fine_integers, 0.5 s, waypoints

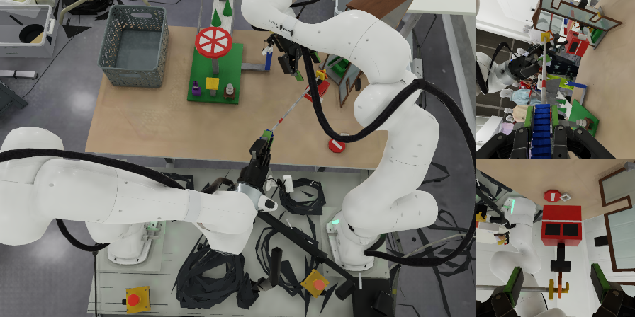R 424 -194 265, -47 -58 -67, 78 -62 -1, 82. L 181 -61 280, 95 -32 -3, -11 -25 -96, 21. Camera -239 24 1178, 37 0 -93, 3 -100 1
42397,-19420,26455,23293,11344,-10482,8180,18120,-6073,28006,-12906,13623,-16165,2109

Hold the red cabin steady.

43197,-18747,23187,23290,11316,-10419,8141,17913,-6285,27956,-12978,13581,-16056,0
